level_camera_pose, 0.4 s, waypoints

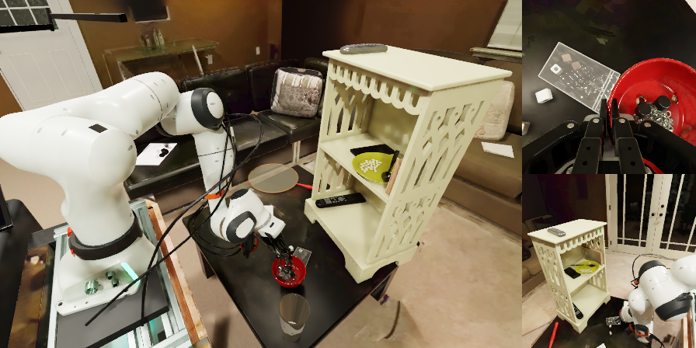R 90 846 610, 51 85 -12, 0 -14 -99, 8. Camera 915, -1 59 81, 100 2 0
R523711403551585488500486401008

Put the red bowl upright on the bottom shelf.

R553691414553585504527487405000
